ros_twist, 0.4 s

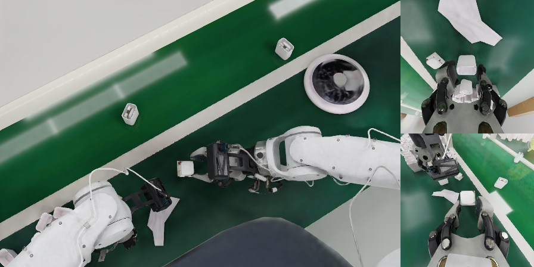R 377 -125 122, 46 80 -38, 88 -47 7, 34. L 349 77 45, -1 -1 -100, -100 0 1, 45. Camera 176 -19 1035, 27 -16 -95, -51 -86 0

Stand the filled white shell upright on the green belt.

right_twist: {linear: {x: 0.066, y: 0.005, z: 0.052}, angular: {x: 0.39, y: -0.14, z: -0.51}}
right_gripper: {position: 0.020}
left_twist: {linear: {x: 0.001, y: 0.005, z: -0.011}, angular: {x: -0.40, y: 0.00, z: -0.01}}
left_gripper: {position: 0.058}
